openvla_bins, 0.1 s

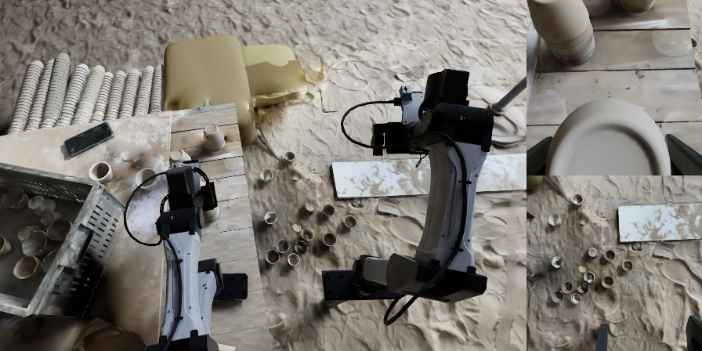R 308 -78 696, 1 -1 100, 100 -2 -1, 98. L -187 45 833, -10 -21 97, 99 -15 7, 69. Camera 892, -2 -47 -88

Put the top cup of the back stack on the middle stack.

128 128 128 128 128 128 255 129 130 128 128 128 128 174
